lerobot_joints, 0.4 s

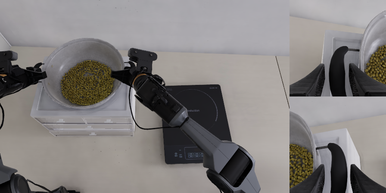R joints 57 111 -112 -25 53 61, 405 61 300, 68 29 -67, 6 -94 -34, 33. L joints 24 82 -75 -32 51 31, 385 391 307, 72 -8 -69, 6 -98 18, 31. Camera 3 2 935, 44 2 -90, 5 -100 0
{"right_j1.pos": 57.4, "right_j2.pos": 111.1, "right_j3.pos": -111.5, "right_j4.pos": -24.9, "right_j5.pos": 52.6, "right_j6.pos": 61.4, "right_grip.pos": 33, "left_j1.pos": 23.9, "left_j2.pos": 82.2, "left_j3.pos": -75.1, "left_j4.pos": -32.0, "left_j5.pos": 51.3, "left_j6.pos": 31.0, "left_grip.pos": 31}

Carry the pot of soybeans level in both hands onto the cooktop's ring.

{"right_j1.pos": 56.8, "right_j2.pos": 111.0, "right_j3.pos": -111.3, "right_j4.pos": -23.9, "right_j5.pos": 51.9, "right_j6.pos": 60.6, "right_grip.pos": 33, "left_j1.pos": 23.1, "left_j2.pos": 82.5, "left_j3.pos": -74.4, "left_j4.pos": -30.9, "left_j5.pos": 50.5, "left_j6.pos": 29.6, "left_grip.pos": 32}
